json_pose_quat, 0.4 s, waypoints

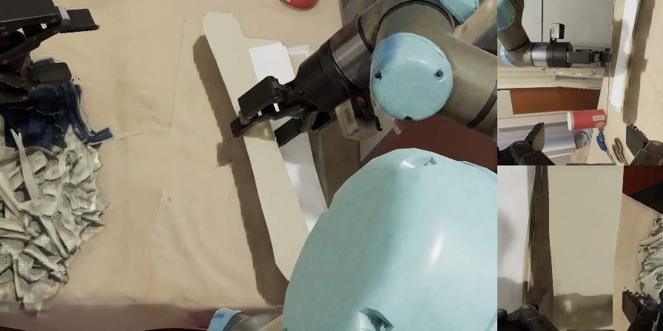R 382 -232 93, -12 47 -87, -12 86 49, 81. L 416 -3 233, 33 -90 -27, -9 25 -96, 88. Camera 3 2 858, 39 -25 -89, -10 -97 23
{"right": {"position": [0.382, -0.232, 0.093], "rotation": [0.046, 0.073, -0.965, -0.249], "gripper": 0.081}, "left": {"position": [0.416, -0.003, 0.233], "rotation": [0.106, -0.138, 0.784, -0.595], "gripper": 0.088}}

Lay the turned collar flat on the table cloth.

{"right": {"position": [0.385, -0.167, 0.142], "rotation": [0.083, 0.088, -0.876, -0.467], "gripper": 0.070}}
